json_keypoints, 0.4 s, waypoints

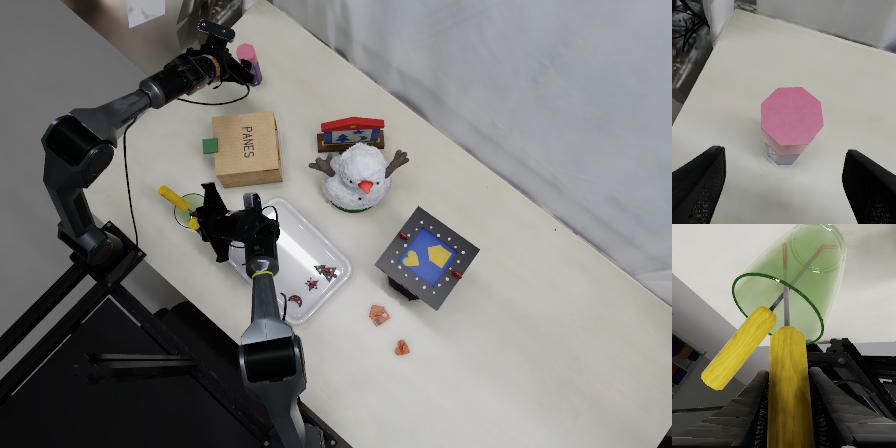R 188 165 151, -27 68 -68, -57 -68 -46, 22. L 508 374 146, 61 20 -77, 31 -95 0, 70. Camera 170 -243 1273, 18 16 -97, 67 -74 0
{"right": {"points": [220.4, 83.6, 232.8, 200.1, 179.3, 160.2, 176.4, 150.9, 141.3]}, "left": {"points": [435.1, 350.4, 237.7, 522.4, 331.7, 145.8, 494.3, 417.2, 145.8]}}

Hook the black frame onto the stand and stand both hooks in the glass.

{"right": {"points": [219.6, 90.9, 219.5, 191.5, 177.8, 141.1, 180.0, 164.0, 132.4]}, "left": {"points": [435.8, 350.5, 238.4, 522.6, 331.6, 146.0, 494.4, 417.3, 146.0]}}
